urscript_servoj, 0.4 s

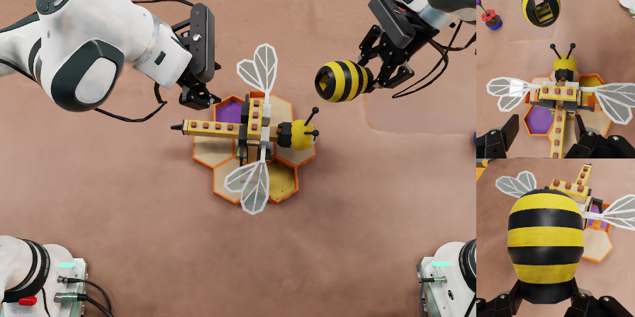R joints 13 -13 7 -132 36 111 -103, 381 -250 299, -24 48 -84, 95 31 -10, 57. L joints -60 -20 8 -137 -14 146 49, 327 72 373, 13 -50 -85, -99 0 -14, 69. Camera -89 19 1042, 36 1 -93, 0 -100 -2
servoj([0.2216, -0.2236, 0.1162, -2.3074, 0.6228, 1.9443, -1.7959]) # right
rq_move(89) # right
servoj([-1.0522, -0.3547, 0.1312, -2.3945, -0.2439, 2.5455, 0.8638]) # left
rq_move(53) # left

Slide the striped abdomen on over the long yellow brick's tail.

servoj([0.1934, -0.2637, 0.1026, -2.3243, 0.5403, 1.9312, -1.7851]) # right
rq_move(206) # right
servoj([-1.1200, -0.2065, 0.2002, -2.2442, -0.2719, 2.4275, 1.2011]) # left
rq_move(54) # left
